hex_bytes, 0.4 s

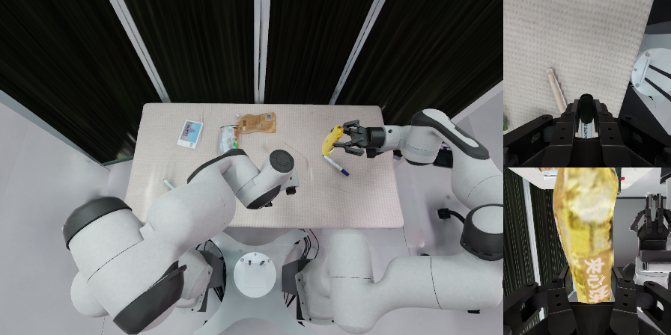R 314 873 473, -100 2 1, -1 0 -100, 43. L 51 984 294, -11 99 2, 15 4 -99, 15. Camera 1139, 1 93 38, 100 -1 0

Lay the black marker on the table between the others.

800800800800800800F6B8F7844B4480B5D3800FEE
